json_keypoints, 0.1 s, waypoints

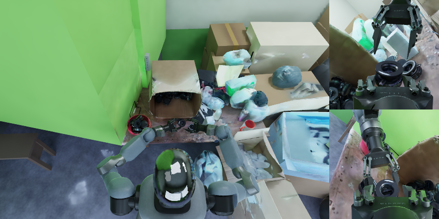R 569 -117 143, 41 83 -37, 73 -6 68, 66. L 605 -94 106, 50 -83 -26, -69 -20 -69, 60. Camera -135 27 1369, 56 1 -83, 1 -100 0
{"right": {"points": [519.4, -216.6, 188.1, 537.4, -114.4, 114.0, 600.7, -119.6, 172.3]}, "left": {"points": [545.7, 5.4, 137.0, 577.6, -101.8, 77.9, 632.9, -86.1, 133.5]}}

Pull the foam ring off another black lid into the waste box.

{"right": {"points": [528.3, -210.0, 178.7, 546.1, -107.7, 104.5, 609.7, -112.8, 163.7]}, "left": {"points": [545.1, 5.5, 137.2, 582.2, -100.2, 83.3, 627.3, -87.4, 128.6]}}
